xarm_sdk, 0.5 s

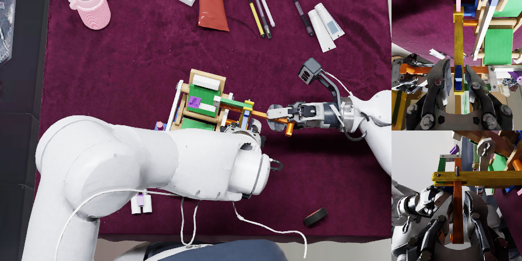R 427 -136 215, -3 100 -1, 0 -1 -100, 15. L 394 -76 226, 50 -12 -86, 22 98 0, 21. Camera 118 21 1326, 24 0 -97, 2 -100 0
right.set_servo_cartesian([427.0, -136.1, 214.8, -90.6, 0.3, 1.8])
right.set_gripper_position(98)
left.set_servo_cartesian([394.1, -75.6, 226.1, -179.7, 30.7, 167.6])
left.set_gripper_position(142)

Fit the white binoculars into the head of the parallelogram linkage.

right.set_gripper_position(0)
left.set_servo_cartesian([325.7, -29.8, 244.1, -180.4, 24.5, 162.9])
left.set_gripper_position(408)
